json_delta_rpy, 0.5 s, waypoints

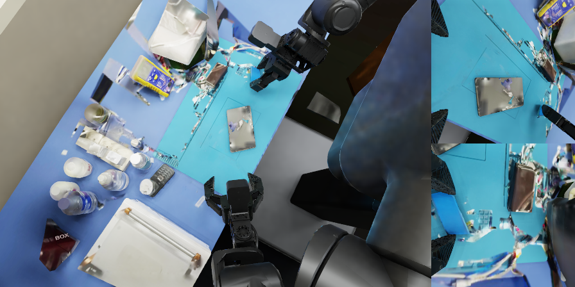R 223 -185 21, 38 7 -92, 6 -100 -5, 58. L 154 127 50, 39 -59 -71, -83 -56 0, 95. Camera 161 205 869, 8 -16 -98, -88 -47 0

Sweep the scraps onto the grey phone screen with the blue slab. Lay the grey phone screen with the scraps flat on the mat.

{"right": {"position": {"x": 3.1, "y": -6.2, "z": -8.1}, "rotation": {"roll": -1.5, "pitch": 2.1, "yaw": 0.0}, "grip": 0.20}, "left": {"position": {"x": 0.0, "y": -0.4, "z": -0.5}, "rotation": {"roll": 0.2, "pitch": -0.2, "yaw": -0.4}}}
